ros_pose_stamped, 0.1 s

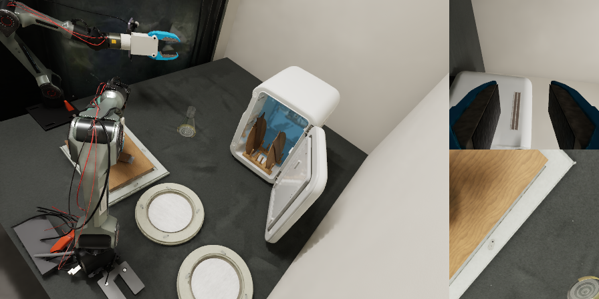R 136 -18 53, 3 8 -100, 61 79 8, 38. L 460 253 322, 97 -23 2, 1 12 99, 49. Camera -44 -707 863, 52 50 -69, 83 -50 27
right_pose: {position: {x: 0.1364, y: -0.0181, z: 0.0527}, orientation: {x: 0.320, y: 0.946, z: 0.041, w: 0.004}}
right_gripper: {position: 0.0377}
left_pose: {position: {x: 0.4603, y: 0.2532, z: 0.3224}, orientation: {x: 0.522, y: 0.467, z: 0.408, w: 0.586}}
left_gripper: {position: 0.0493}

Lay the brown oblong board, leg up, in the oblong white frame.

right_pose: {position: {x: 0.1350, y: -0.0237, z: 0.0497}, orientation: {x: 0.321, y: 0.947, z: 0.032, w: 0.005}}
right_gripper: {position: 0.0201}
left_pose: {position: {x: 0.4602, y: 0.2531, z: 0.3224}, orientation: {x: 0.521, y: 0.467, z: 0.408, w: 0.586}}
left_gripper: {position: 0.0496}
